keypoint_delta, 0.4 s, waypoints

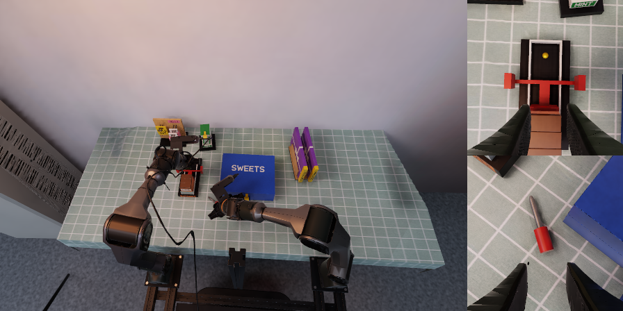R -64 974 349, -25 90 36, 82 -1 58, 28. L -210 892 489, 3 91 41, 100 -3 0, 25. Camera 1053, -2 86 50, 100 2 0

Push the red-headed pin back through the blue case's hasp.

R500500500496500497504500503 L492493494506498504497499502
